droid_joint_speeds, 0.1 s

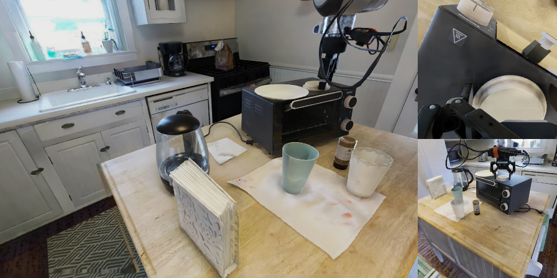R joints -1 28 -28 -92 14 116 -44, 614 -286 213, -1 0 -100, -20 98 0, 87. Camera 297 484 422, 70 -53 -48, -62 -78 -6

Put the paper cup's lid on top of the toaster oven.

[-0.03, 0.07, 0.01, 0.07, 0.02, -0.01, -0.01, 0.00]
